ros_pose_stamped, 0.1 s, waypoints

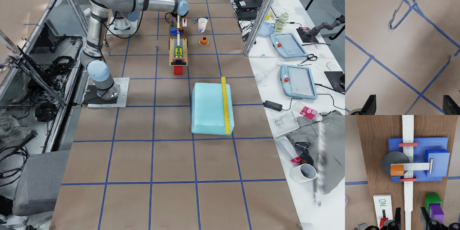R 487 202 169, 0 30 -95, -100 2 0, 29. L 374 613 285, 0 0 -100, 62 -78 0, 87. Camera 434 -1117 997, 0 49 -87, 100 -1 -1
right_pose: {position: {x: 0.4873, y: 0.2015, z: 0.1694}, orientation: {x: -0.692, y: 0.706, z: 0.108, w: 0.109}}
right_gripper: {position: 0.0287}
left_pose: {position: {x: 0.3738, y: 0.6126, z: 0.2852}, orientation: {x: -0.944, y: -0.331, z: 0.001, w: 0.002}}
left_gripper: {position: 0.0871}

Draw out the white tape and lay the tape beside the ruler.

right_pose: {position: {x: 0.4871, y: 0.2005, z: 0.1489}, orientation: {x: -0.692, y: 0.706, z: 0.107, w: 0.108}}
right_gripper: {position: 0.0281}
left_pose: {position: {x: 0.3733, y: 0.6130, z: 0.2849}, orientation: {x: -0.944, y: -0.330, z: 0.002, w: 0.001}}
left_gripper: {position: 0.0876}
